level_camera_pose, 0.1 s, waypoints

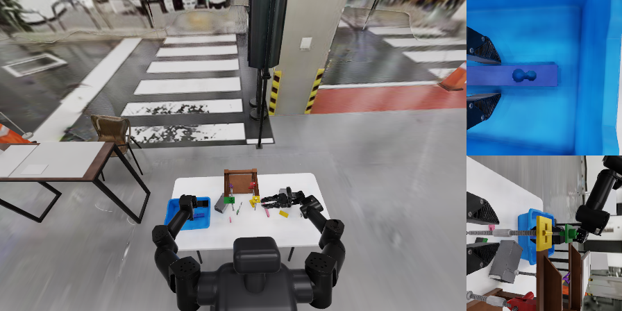R 162 1173 579, -96 27 -2, -2 0 100, 24. L -348 1354 576, -9 100 -1, 11 0 -99, 39. Camera 1376, -2 76 65, 100 3 0
R540793395404527498498500600024 L413839394491600499511500401039

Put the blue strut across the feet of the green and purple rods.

R541793395404527498497500600025 L417837394485599498511500401042
